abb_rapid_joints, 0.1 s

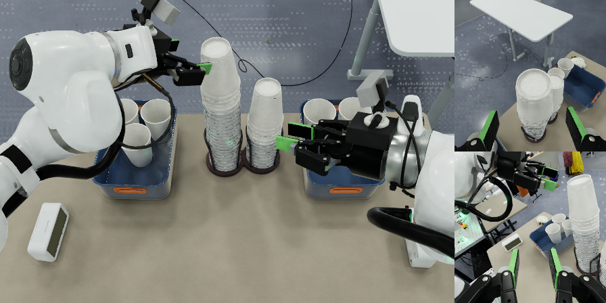R joints 29 -38 -2 -139 78 145 -66, 428 -101 452, 44 86 -27, 79 -51 -33, 44. L joints -35 -7 9 -108 -37 153 46, 621 69 450, 60 -60 -53, -71 -71 1, 89. Camera 0 -4 1058, 55 1 -83, 0 -100 -2
T_ROB_R: MoveAbsJ [28.7,-37.6,-1.7,-139.5,77.8,144.5,-65.6], vmax, fine, tool0;
T_ROB_R: g_MoveTo 44.2;
T_ROB_L: MoveAbsJ [-35.0,-6.5,9.2,-108.4,-36.7,153.5,46.3], vmax, fine, tool0;
T_ROB_L: g_MoveTo 88.9;

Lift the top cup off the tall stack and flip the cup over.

T_ROB_L: MoveAbsJ [-35.7,-6.4,9.4,-107.7,-40.4,153.9,50.4], vmax, fine, tool0;
T_ROB_L: g_MoveTo 89.0;
